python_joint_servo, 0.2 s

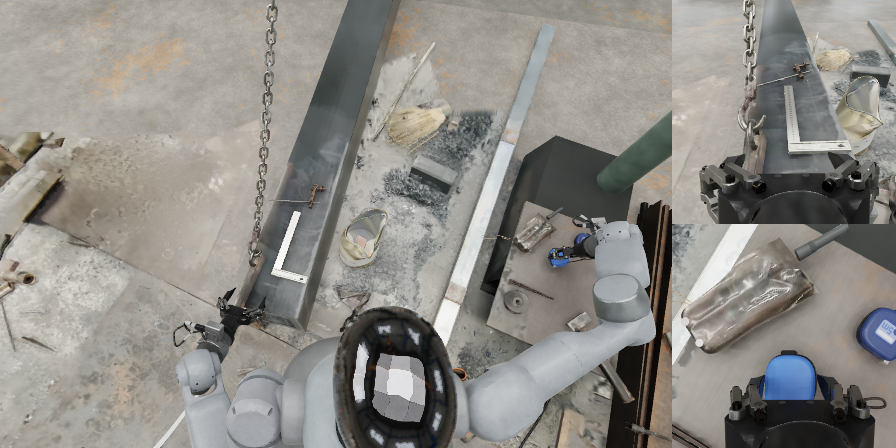R joints 35 29 -120 39 88 -34 -44, 469 -699 275, 17 1 -98, 9 -100 0, 62. L joints 109 -80 -76 -136 -13 35 46, 303 337 404, 79 -21 -58, -27 -96 -1, 97. Camera 19 57 1546, 41 2 -91, 1 -100 -2
right.servo_j([0.604, 0.507, -2.086, 0.686, 1.533, -0.590, -0.763])
right.gripper.move(0.062)
left.servo_j([1.906, -1.398, -1.321, -2.378, -0.233, 0.610, 0.800])
left.gripper.move(0.097)

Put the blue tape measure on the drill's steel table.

right.servo_j([0.580, 0.514, -2.081, 0.673, 1.546, -0.579, -0.763])
right.gripper.move(0.021)
